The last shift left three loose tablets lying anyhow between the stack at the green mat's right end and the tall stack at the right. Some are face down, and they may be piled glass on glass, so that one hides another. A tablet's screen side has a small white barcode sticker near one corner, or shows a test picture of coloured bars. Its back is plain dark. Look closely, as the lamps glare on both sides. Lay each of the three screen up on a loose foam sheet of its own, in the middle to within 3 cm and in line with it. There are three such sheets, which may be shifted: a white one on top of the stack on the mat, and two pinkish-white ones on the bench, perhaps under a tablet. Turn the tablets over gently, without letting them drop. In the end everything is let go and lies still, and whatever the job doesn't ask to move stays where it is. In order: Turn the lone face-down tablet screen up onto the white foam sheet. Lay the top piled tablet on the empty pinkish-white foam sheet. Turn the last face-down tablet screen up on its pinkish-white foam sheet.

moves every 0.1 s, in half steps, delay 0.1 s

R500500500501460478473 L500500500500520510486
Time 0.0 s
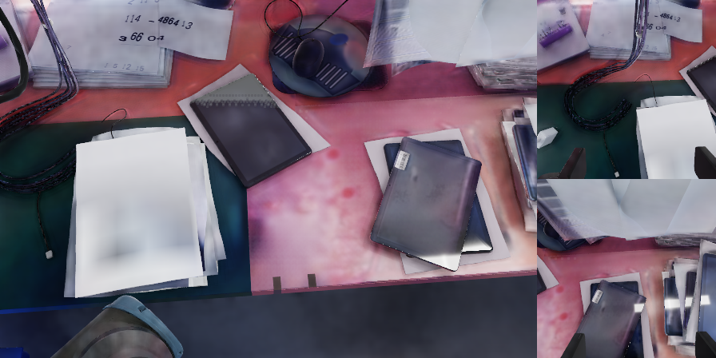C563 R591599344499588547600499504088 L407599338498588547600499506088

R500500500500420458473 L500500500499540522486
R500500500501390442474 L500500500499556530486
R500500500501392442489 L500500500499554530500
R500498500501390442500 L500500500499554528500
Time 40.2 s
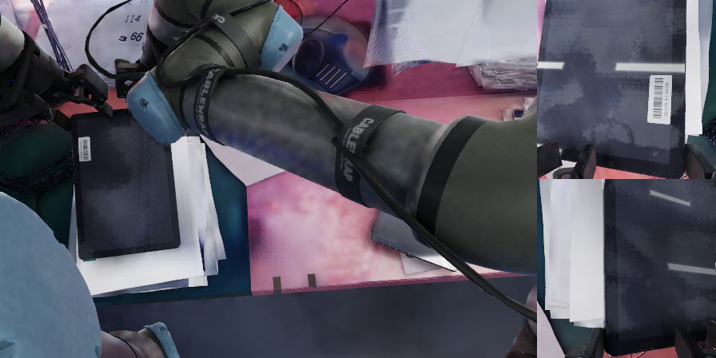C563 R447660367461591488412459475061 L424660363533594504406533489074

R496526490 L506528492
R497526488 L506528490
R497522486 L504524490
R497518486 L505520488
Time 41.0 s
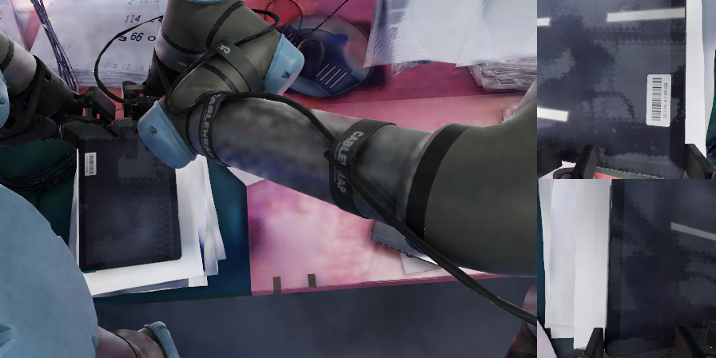C563 R448668364461591488412460475061 L425669360533594503406533489074

R494510490 L504510492
R496510490 L504510492
R496508492 L504510494
R496508492 L504508494
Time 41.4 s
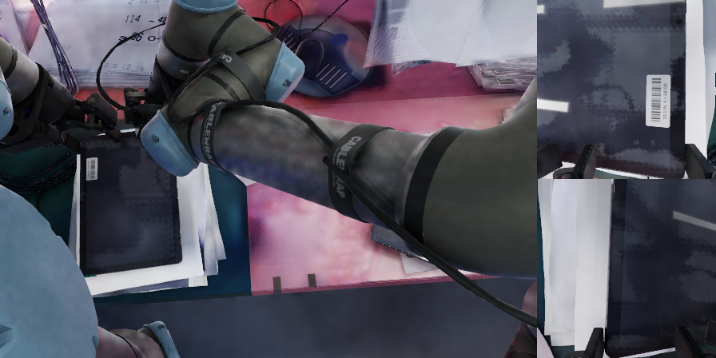C563 R448670363461591488412460475061 L425671358533594503406533489074

R496506494 L504506496
R494506494 L504506496
R494504494 L504506496
R494504494 L504506496
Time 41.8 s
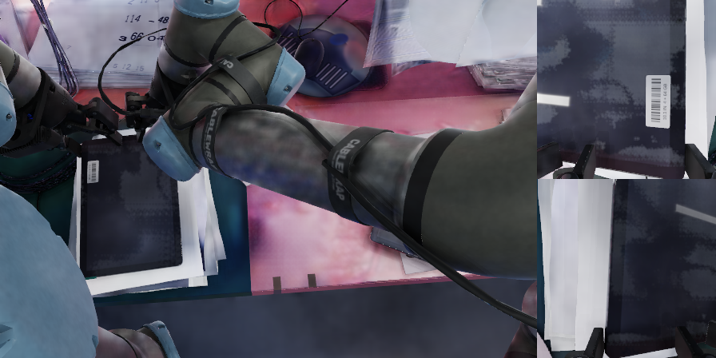C563 R449672362461591488412460475061 L425672358533594503406533489074

R496504494 L504506496
R494502494 L504504498
R494502496 L504502498
R494500496 L502502498
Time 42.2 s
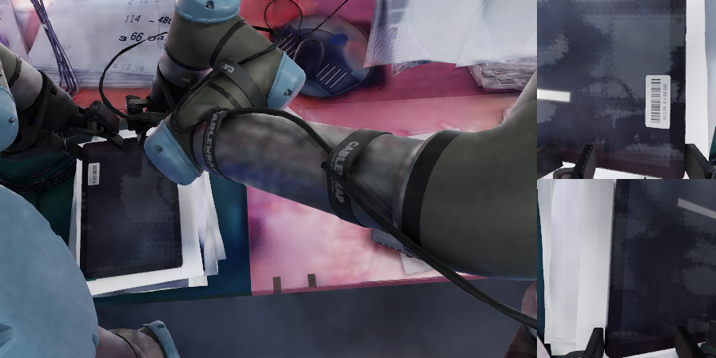C563 R449673361461591488412460475061 L425673357533595503406533489074

R494502496 L502504498
R494502496 L504506498
R496502498 L504506500
R496504498 L504506500
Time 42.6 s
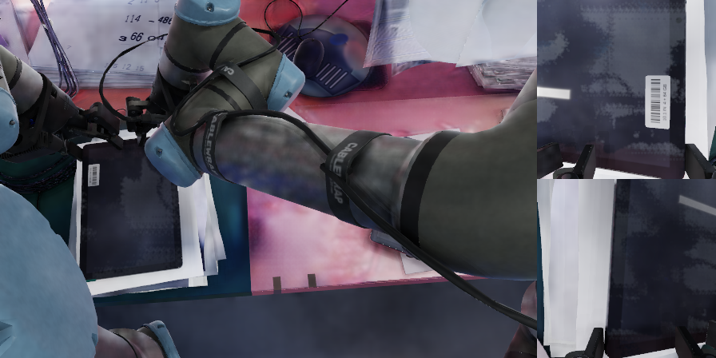C563 R449674361461591488412460475061 L425674357532595504406533489074

R496504496 L504504500
R496504496 L504504500
R496504496 L504504498
R496502498 L504504500
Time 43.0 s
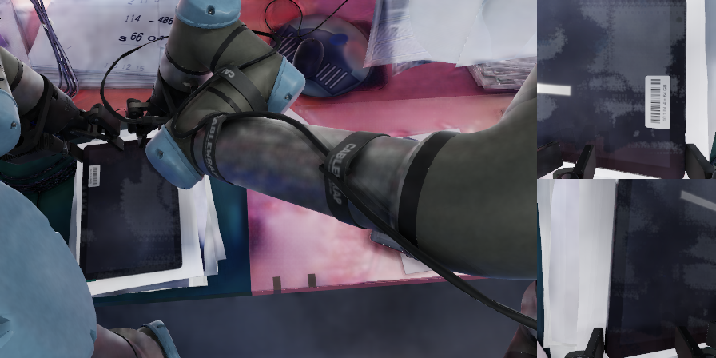C563 R449675361461591488412459475061 L425675357533594503406533489074

R496500498 L504502500
R494498498
R494498498
R494498498
R494496498
R494496498
R494496498
R500496498 L498500500
R506496500 L492500498
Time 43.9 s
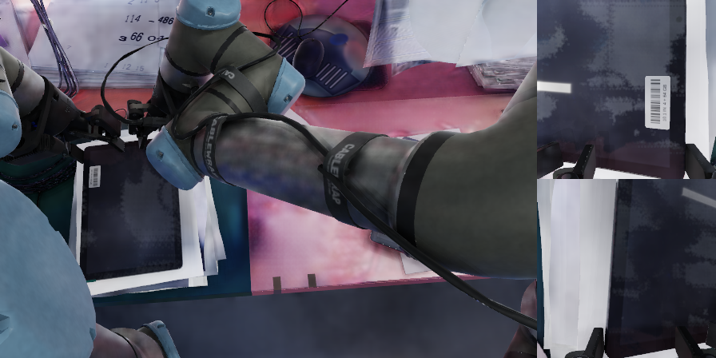C563 R449675361461591488412460475061 L426675357533594503406533489074

R508496500 L490498498
R510494502 L490498498
R506486500 L494486500
R504474500 L494474502
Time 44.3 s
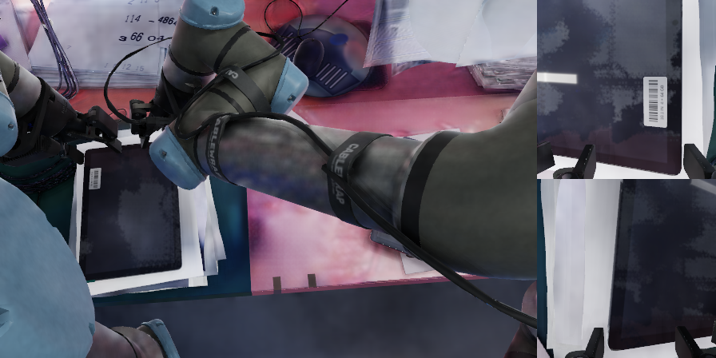C563 R450675361461591488412459475061 L424675356533594503406533489074

R506448502 L490446502
R510424504 L486426499
R512408505502500500466 L484410499502500500511
R512408503502500500466 L486410499502500500511
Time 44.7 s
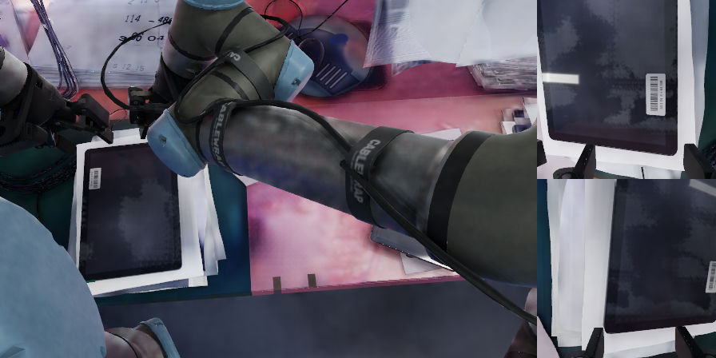C563 R451665361461591488412459475061 L423666356533594503406533489074

R508440502502500500467 L490442500502500500511
R504472502500500500482 L496472500
R502498500
hold
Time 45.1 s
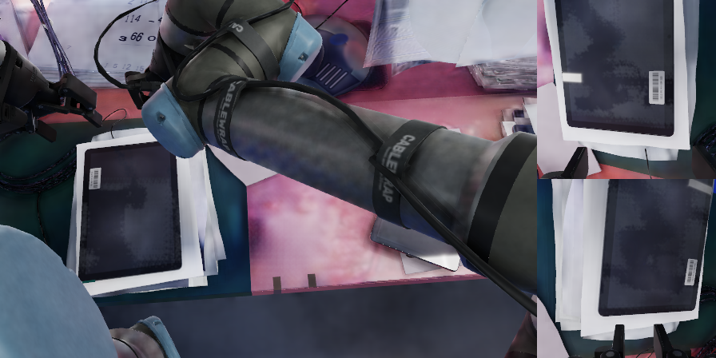C563 R452656361461591488412459475027 L422656356533594504406534489085

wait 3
R502498500
R508498496500504500500
R518498491498510498500
R529498485496518494500
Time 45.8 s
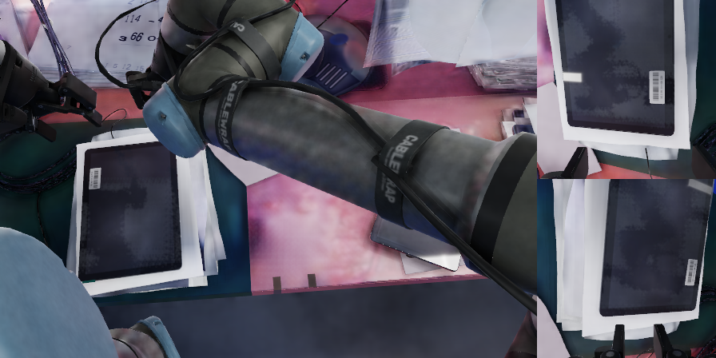C563 R453656361461591489412460476027 L422656356533594504406534489085

R537496482494524492500
R545498476492528490500
R555498473492534490500
R564500469493538488500
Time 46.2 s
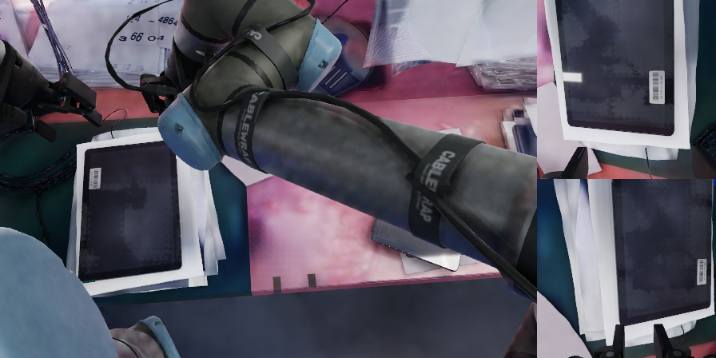C563 R460655357464593491407463491027 L422656356533594504406534489085

R574500466493544488500
R580504464491546488500
R586506460491550488500
R592508460493552486500
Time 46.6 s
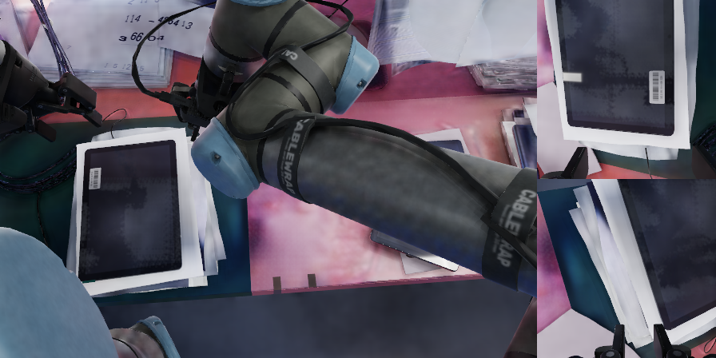C563 R474656351469595495406471519027 L422656356533594504406534489085

R598510457495556486500
R602514457495558486500
R606518455495560488500
R608522457497560488500
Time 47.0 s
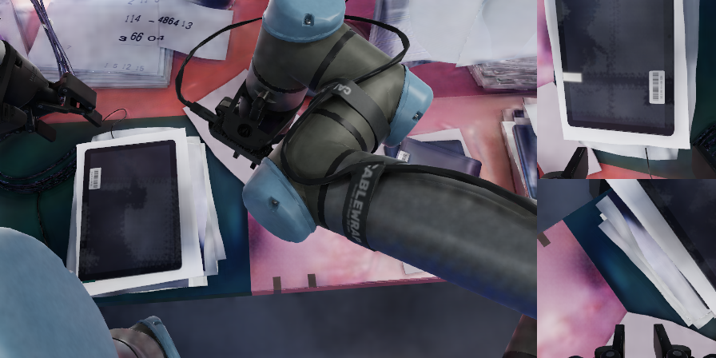C563 R491658344477597501417480551027 L422656356533594504406534489085

R610524457499562488500
R612528457501562488500
R612532459500562490500
R612536461502562490500
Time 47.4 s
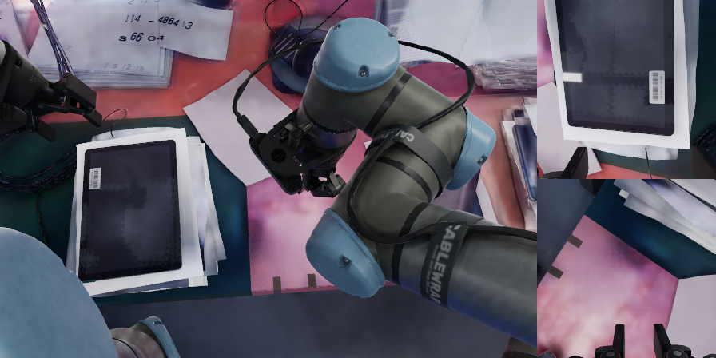C563 R511662336486599507441486580027 L422656356533594504406534489085

R608538463504562492500
R606540465506560492500
R602540467508556494500
R600542471508554494500
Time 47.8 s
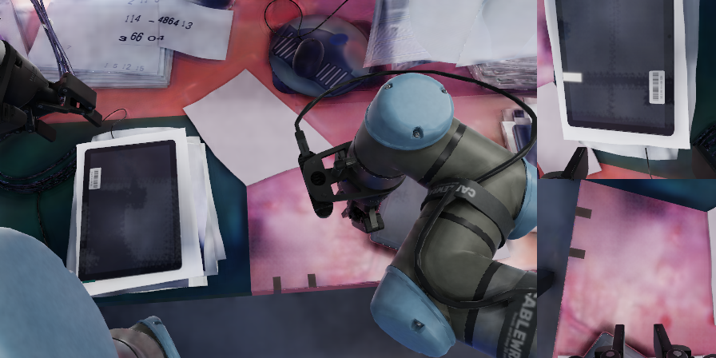C563 R531669329494599514475485596027 L422656356533594504406534489085

R593542473508552496500
R587542476508550496500
R579540478508546496500
R573538482510540496500
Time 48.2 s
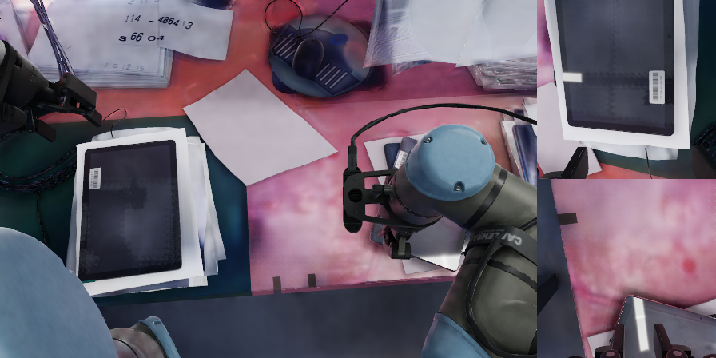C563 R548677325502598520506480598027 L422656356533594504406534489085

R565534485510536498500
R555532487508532500500
R547528490506528500500
R536522492506522498500
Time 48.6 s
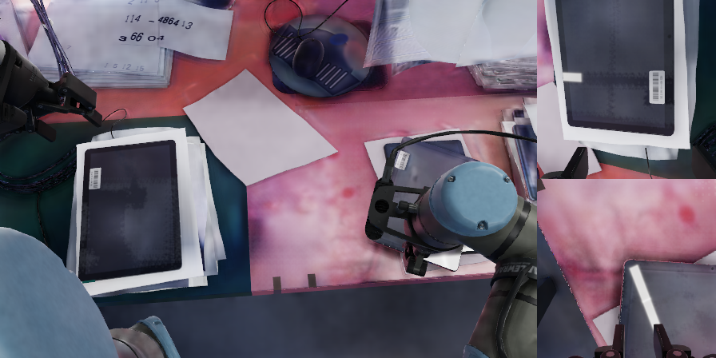C563 R559683322508597524528475593027 L422656356533594504406534489085

R528516495506516498500
R516510497502508500500
R508506498
hold
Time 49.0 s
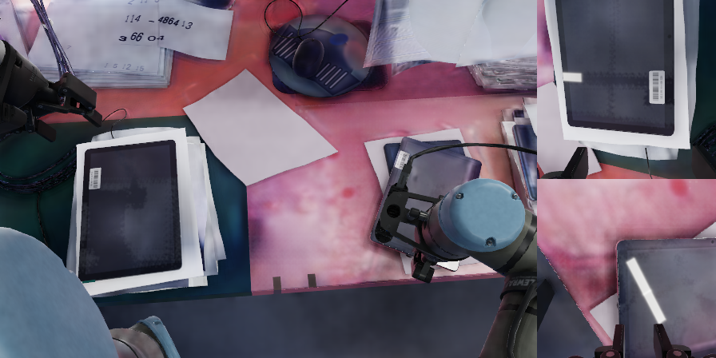C563 R563685321510596526536473589027 L422656356533594504406534489085

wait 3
L510500502500504500500
L538498510500514502500
L579496516502530504500
L621494520504546506500
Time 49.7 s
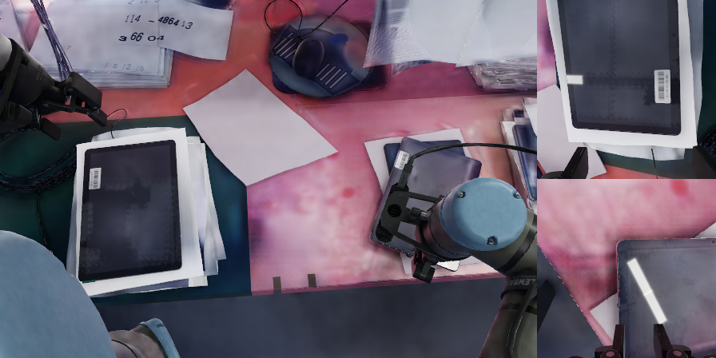C563 R563686321510596525536473589027 L425656357533594503406533494085

L655492518506560506500
L682490509508568506500
L698490496508574506500
L707490478510574506500
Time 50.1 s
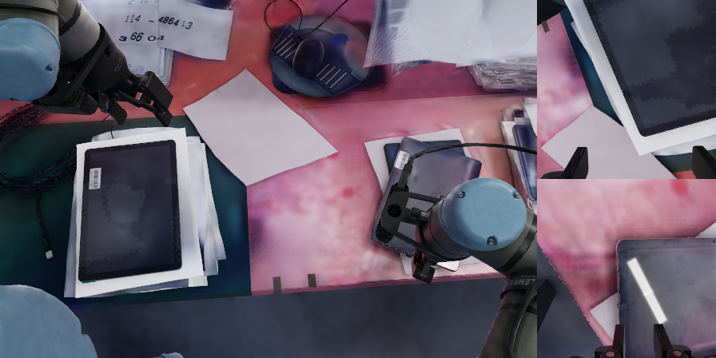C563 R564686321510596525536473589027 L454654359529596495409529530085

L702492464510572506500
L687492451508566504500
L661494448508558504500
L624496452506546502500
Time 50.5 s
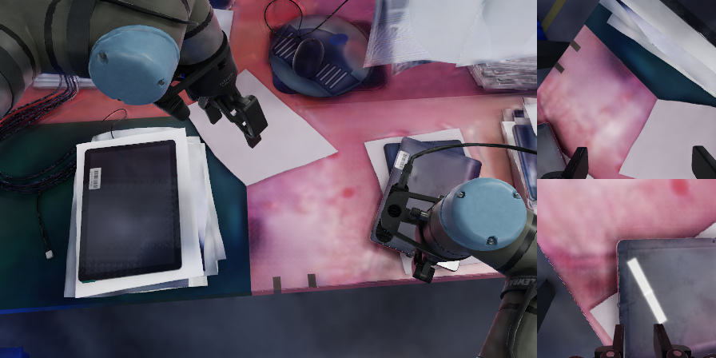C563 R564686321510596525536473589027 L489653352522597489430523567085

L578498466504528502500
L535498486502512500500
L510500496
hold
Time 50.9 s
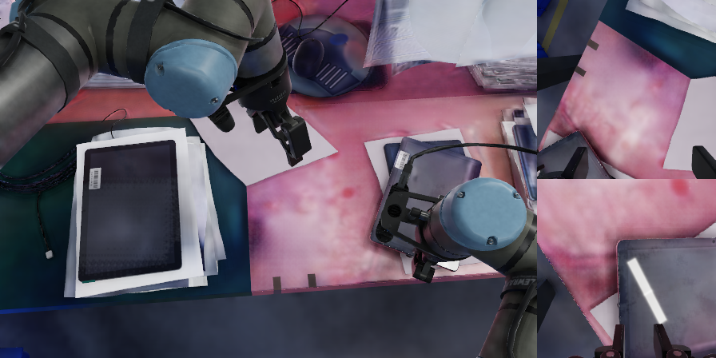C563 R564686321510596525536473589027 L502652347519597488442521578085

hold
hold
L508502506500504502500
L531504528502516502500
L565508555504532504500
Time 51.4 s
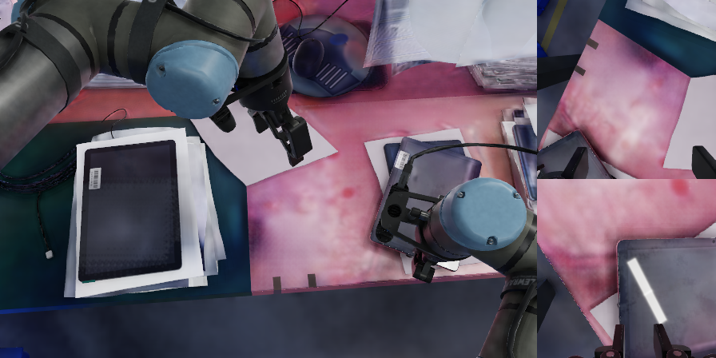C563 R564686321510596525536473589027 L503652347518598488443521579085

L604518577506546504500
L640534589508558506500
L672554589508568506500
L696576578508574508500
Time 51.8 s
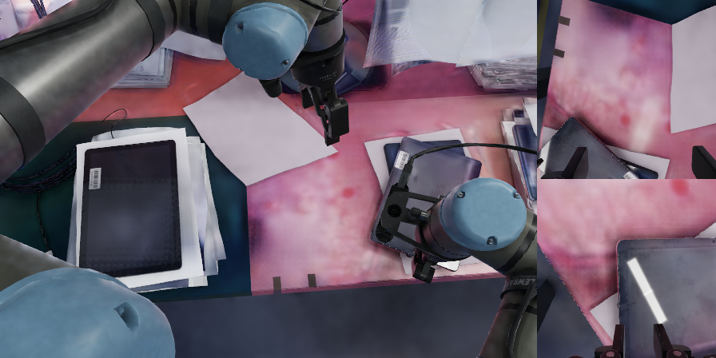C563 R564686321510596525536473589027 L523656361512598487468516593085

L709598556508574508500
L709612532508572506500
L696618508508566506500
L669610490506558506500
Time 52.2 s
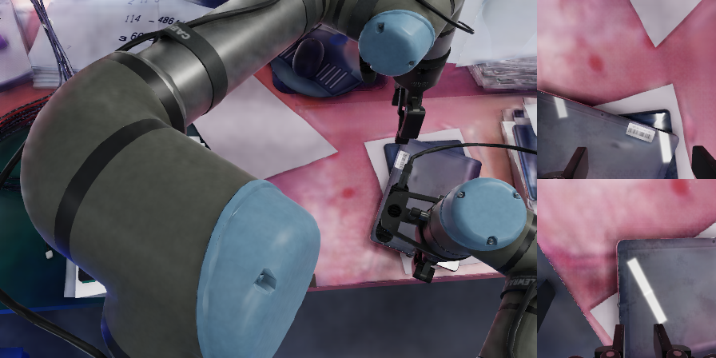C563 R564686321510596525536473589027 L560673371502599489512510599085

L631592482504544504500
L583560486502528502500
L536528492500512502500
L508508498
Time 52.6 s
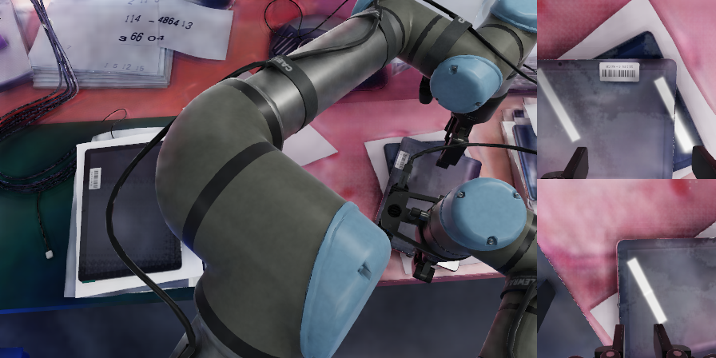C563 R564686321510596525536473589027 L581688368497600492537509593085

hold
hold
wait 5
R500510500 L500510500
R500518500 L500518500
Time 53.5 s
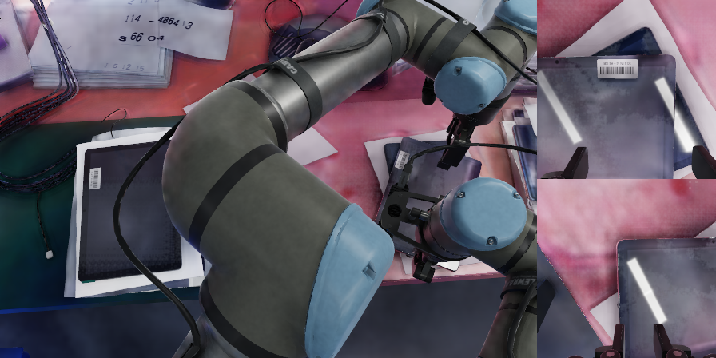C563 R564686321510596525536473589027 L582689368496600492537509592085

R500524500 L498524500
R500522500 L498524498
R502520500 L498522498500498500500
R500518500 L498522500
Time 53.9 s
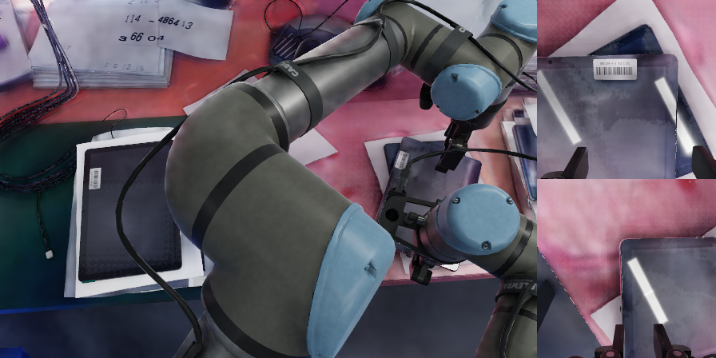C563 R564690321510596525536473589027 L582692368497600492537509592085

R500516500 L498520500
R500514500502498500500 L498518500
R500512502 L498514500
R500512502 L498514498
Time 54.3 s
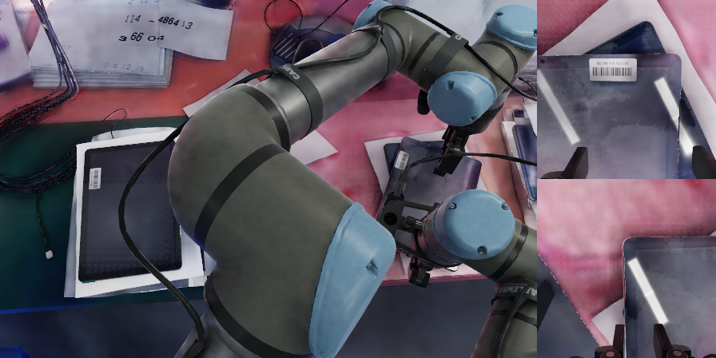C563 R564692321510596526535472589027 L582695368497600492537509593085

R500510502 L498512498
R502510500 L498512500
R500508500 L498510500
R500508500 L498510500
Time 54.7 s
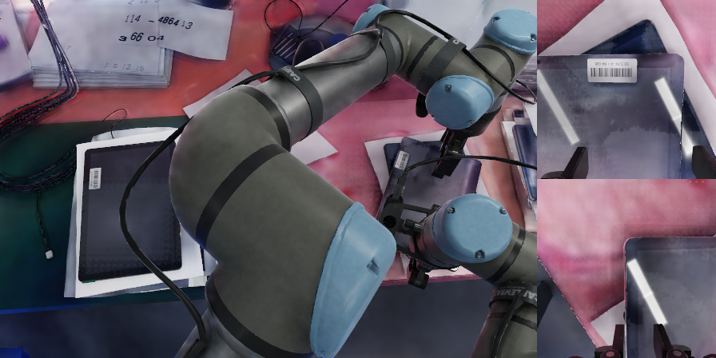C563 R564694321510596526535472589027 L582697368497600492537509593085

R500506500 L498508500
R500506500 L498508500
R500506500 L498508500
R500506500 L498508500
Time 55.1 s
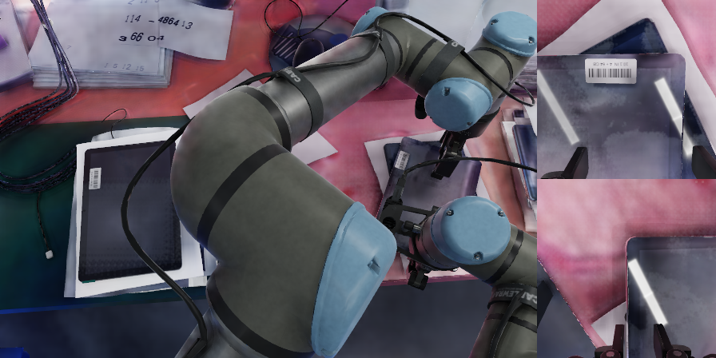C563 R564696321510596526535472590027 L582698368497600492537509593085

R500506500 L498508500
L498508500
R500504500 L498506500
R500504500 L498506500
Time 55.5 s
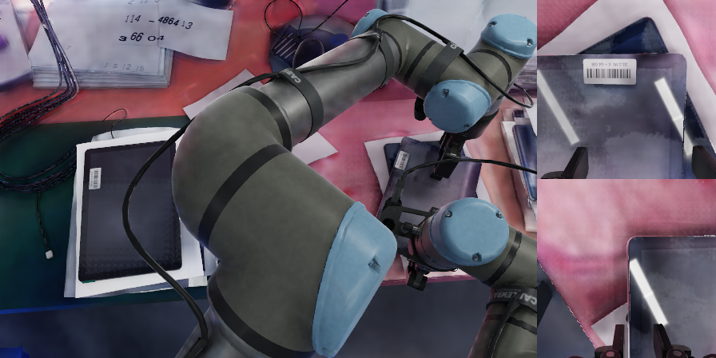C563 R564697321510596526535472590027 L582699368497600492537509593085

R500506500 L498508498
R500506500 L498508498
R500506500 L498508498
R500504500 L498508500
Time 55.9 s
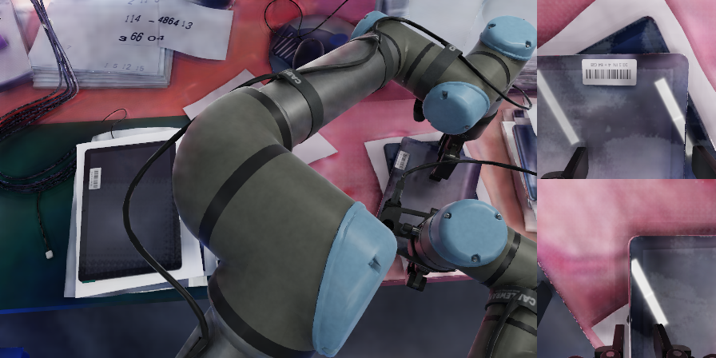C563 R564698321510596526535472590027 L582700368497600492537509593085

R498502502 L498506500
R498500502 L498504500
hold
hold
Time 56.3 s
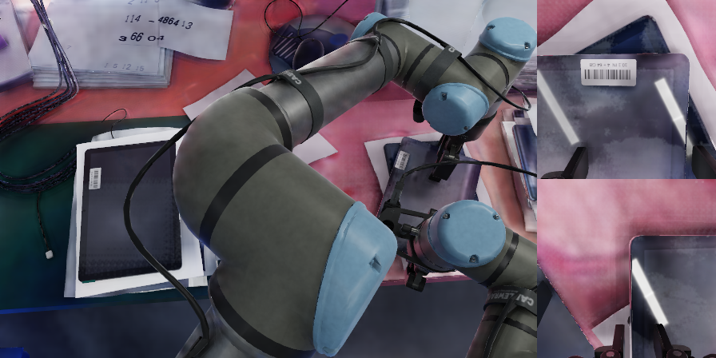C563 R564698321510596526535472590027 L582701368497600492537509593085

hold
R498500500 L500502500
R500502500
R500504500 L500504500
R502506500 L500504500
R502506498 L500506500
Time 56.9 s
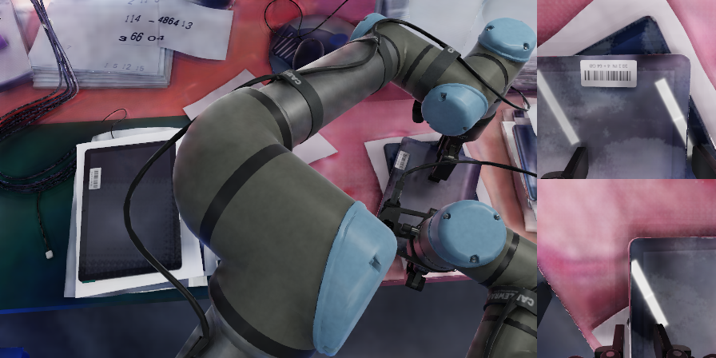C563 R564698321509596526535472589027 L581701368497600492536509593085

R502506498 L500506500
R502506498 L500506500
R500500500 L500500500
R500500500
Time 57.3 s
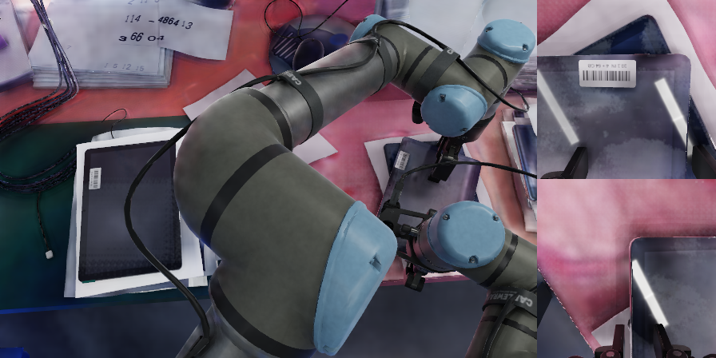C563 R564699321510596526535472589027 L582702368497600492537509593085

L500498500
L500496500
hold
hold
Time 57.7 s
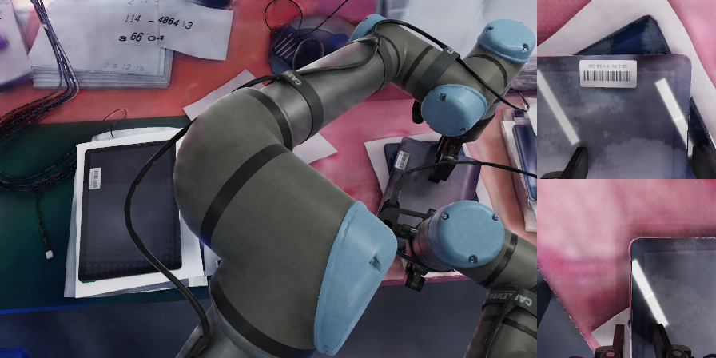C563 R564699321510596526535472589027 L581702368496600492536509593085

R500504500
R500504500
R500506500
R502504498
R502506498
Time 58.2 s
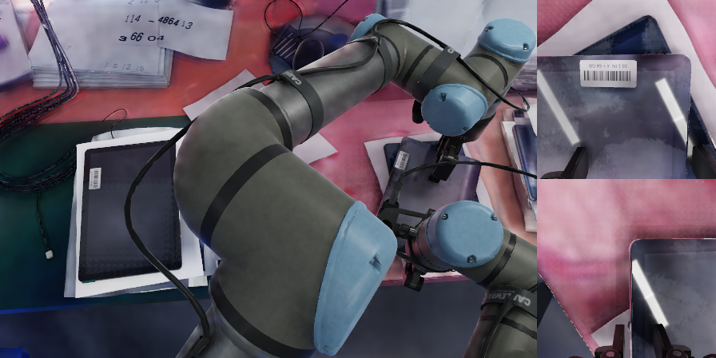C563 R563699321510596526535472589027 L581701368496600492536509593085

R500500500
hold
R500496500
hold
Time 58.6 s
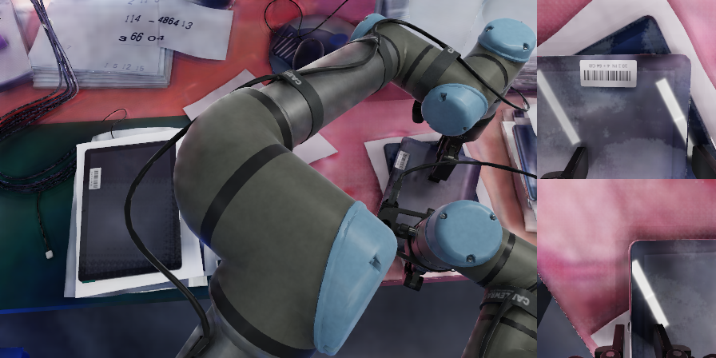C563 R563699321510596526535472589027 L581701368496600492536509593085

hold
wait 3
L498498496
L498498496
L498498496
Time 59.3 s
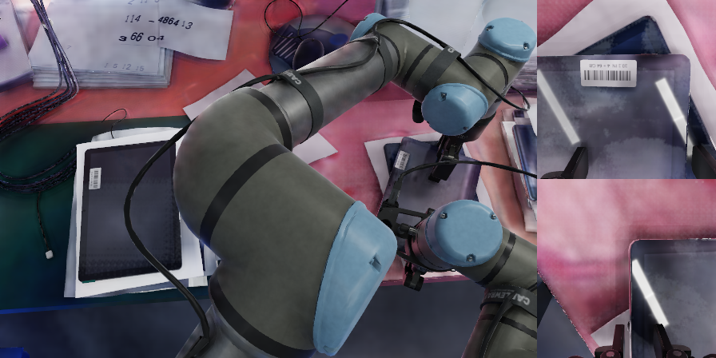C563 R563699321510596526535472589027 L581701368497600492536509593085

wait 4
R502500500
R504496500
R506494500
R504496500
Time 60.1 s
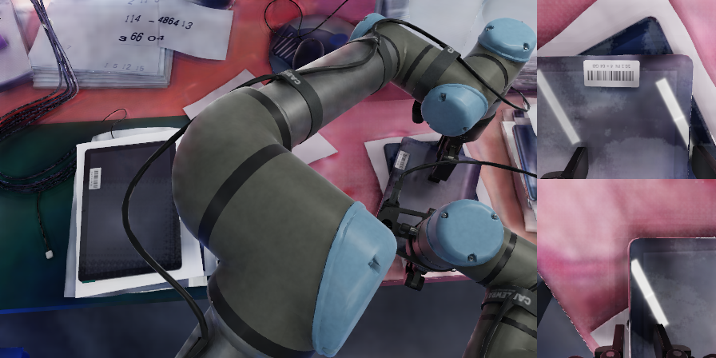C563 R564699321510596526535472589027 L581701368497600492536509593085

hold
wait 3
L500502498
R502502502 L498502496
R502502504 L498502496
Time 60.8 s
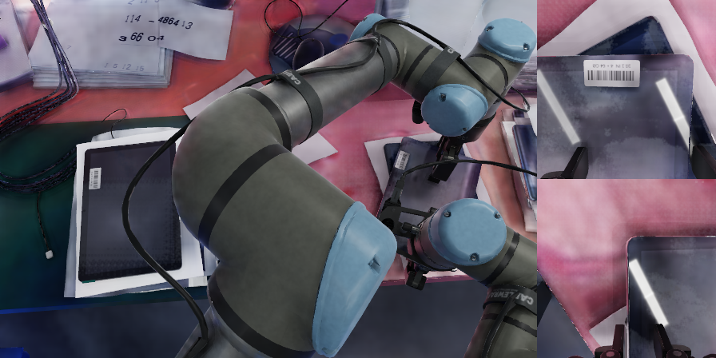C563 R564698321510596526535472589027 L581701368497600492536509593085

R502502504 L498500496
hold
R500500502
R500498504 L500498498
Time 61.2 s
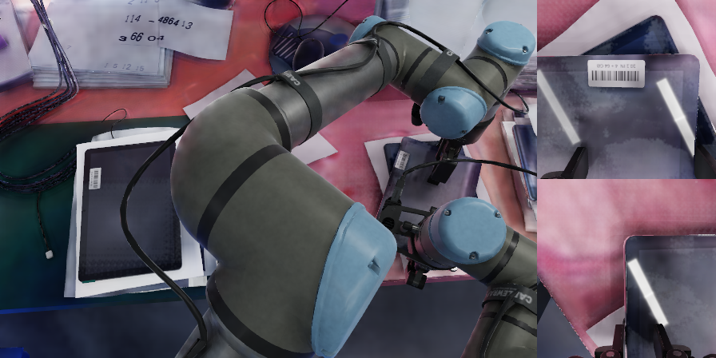C563 R565699322510596526535472589027 L581701367496600492536509593085

R500498504 L498498496
R500498504 L498500496
hold
hold
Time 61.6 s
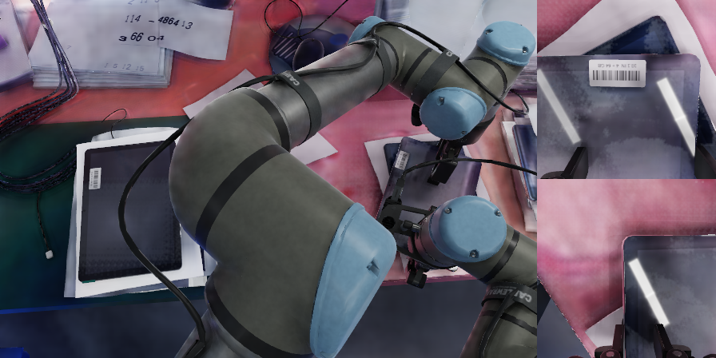C563 R565699322510596526535472590027 L581701367497600492536509593085

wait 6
R500496504 L498498496
R500494504 L498496496
R500488504 L498492496
R500484504 L498488494
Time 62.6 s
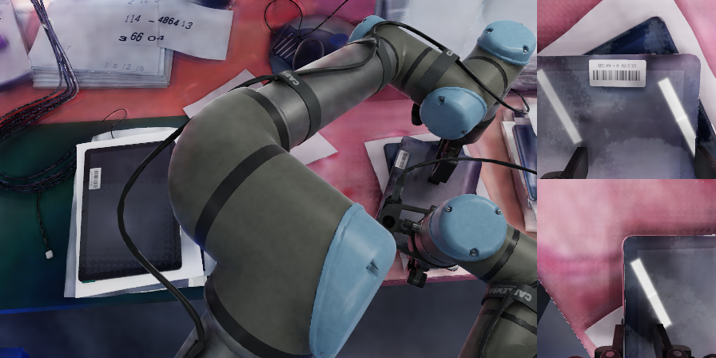C563 R565698322510596526535473590027 L581700367497600492536508593085

R498476504 L494480496500498500500
R496470504 L492474496
R490470506500498500500 L486476495
R488474505 L482480495498498502500
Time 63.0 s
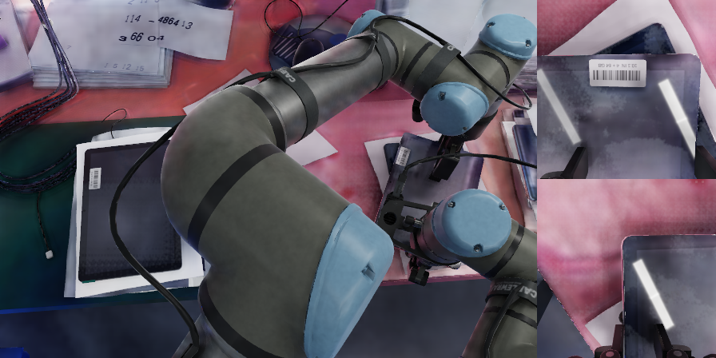C563 R564694322510596525535473590027 L580697367497600493536507593085

R482482503502494500500 L474486497498496502500
R482486503502494500500 L470492497498494502500
R478488503502492500500 L466494498498492500500
R480490505502494498500 L466494498498492500500
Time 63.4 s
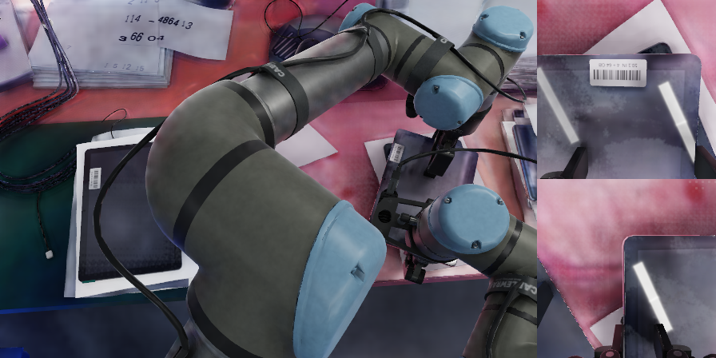C563 R561692322509596525532473591027 L576694367497600493533508594085

R482490503502494498500 L472496497498494500500
R484492505502494500500 L474498499498494500500
R486494503502492500500 L472500499498492500500
R482496503502490500500 L466500496498490500500
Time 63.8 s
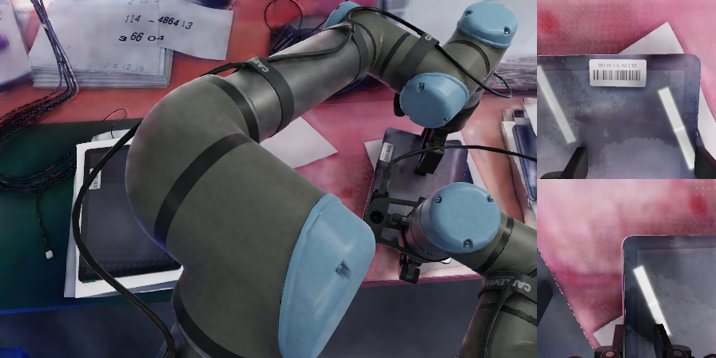C563 R558691322508596526528473592027 L571693368498600492529508595085

R482494503502490500500 L466498496498490500500
R484494503502490500500 L466498498498490500500
R482494503502490500500 L466500498498490502500
R486494503502490500500 L472502497498492502500
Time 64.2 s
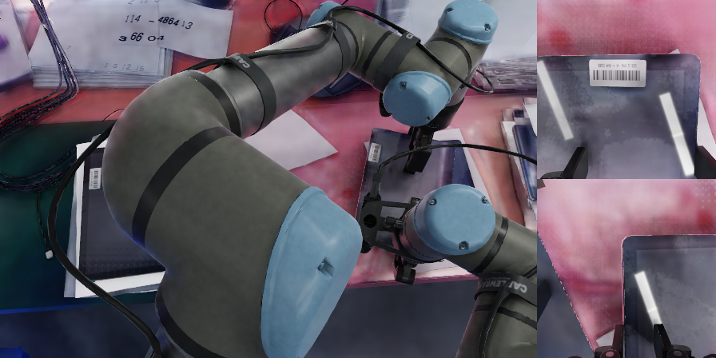C563 R555690322507596526522473594027 L565692368498600492523508597085

R486494505502490500500 L472500499500490502500
R486494505502490500500 L472500499498490500500
R484494505502488500500 L466500498498488500500
R484494505502488500500 L468500496498488500500
